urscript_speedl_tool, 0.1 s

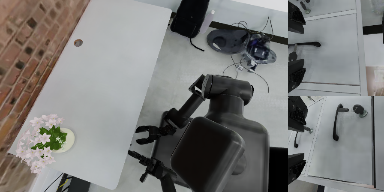R -51 998 7, -86 50 -14, -9 12 99, 46. L -109 1132 -104, -84 35 42, -32 -94 16, 55. Camera 778, 0 96 29, 100 0 0

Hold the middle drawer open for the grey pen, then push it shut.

speedl(in_tool([0.000, 0.000, 0.000, 0.00, 0.00, 0.00]), a=5) # right
rq_move(113) # right
speedl(in_tool([0.002, 0.004, -0.052, 0.00, 0.00, 0.00]), a=5) # left
rq_move(81) # left
